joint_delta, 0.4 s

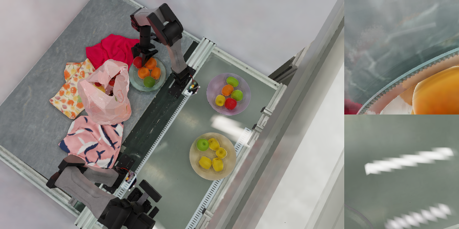R joints 2 64 72 -84 4 -82, 193 -353 202, 25 -6 -97, 96 -11 26, 74. L joints 165 107 64 -70 -29 79, -254 249 49, 21 -55 -81, 95 -8 30, 59. Camera 170 -58 1053, -10 16 -98, 84 55 0

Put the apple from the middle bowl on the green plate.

L500503505503510497492
